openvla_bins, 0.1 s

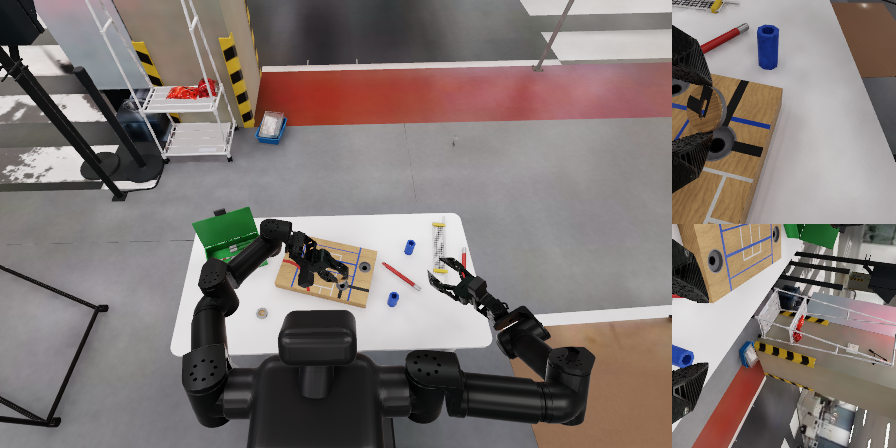R 341 143 1218, -57 -50 65, 73 -67 14, 58. L 24 207 1325, 62 55 57, -78 36 51, 44. Camera 1327, -1 -55 -84

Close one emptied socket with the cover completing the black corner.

128 128 128 128 128 128 155 128 129 129 138 133 137 0
